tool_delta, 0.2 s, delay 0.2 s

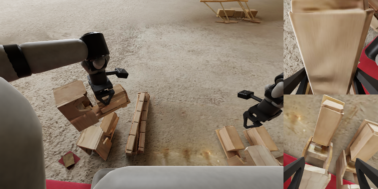R 473 510 332, 1 100 0, 91 -1 42, 74. L -154 416 389, -1 100 -1, 51 -1 -86, 64. Base. Camera 740, 0 71 70, 100 0 0

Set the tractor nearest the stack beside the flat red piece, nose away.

R500500500500500500501 L421447512500501461474 B500500500
